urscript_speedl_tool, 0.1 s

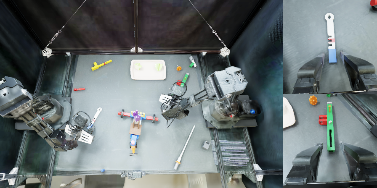R 222 928 415, 41 56 73, 89 -7 -45, 35. L -269 962 241, 28 73 62, 91 1 -41, 36. Camera 974, 1 91 42, 100 -2 0

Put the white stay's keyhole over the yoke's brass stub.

speedl(in_tool([0.000, 0.000, 0.000, 0.00, 0.00, 0.00]), a=5) # right
rq_move(108) # right
speedl(in_tool([0.003, 0.004, -0.006, -0.02, -0.03, 0.05]), a=5) # left
rq_move(108) # left
